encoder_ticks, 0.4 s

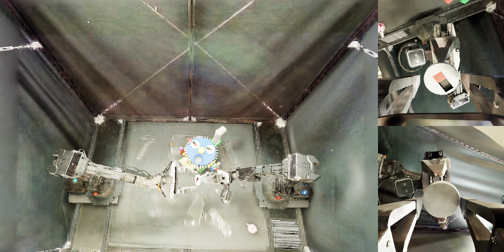R joints -12 -1 58 -26 -76 -95, -8 -52 267, -25 93 26, -27 -33 91, 49. L joints -7 -8 33 -62 -15 -101, -10 -29 271, 10 -94 -31, 93 -2 36, 57. Camera -223 0 1250, 44 0 -90, 2 -100 1
1907,2035,2707,1750,1182,964,49,1967,1960,2422,1343,1881,900,57

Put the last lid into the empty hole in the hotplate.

1907,2035,2707,1750,1182,964,6,1970,1969,2415,1364,1880,876,57
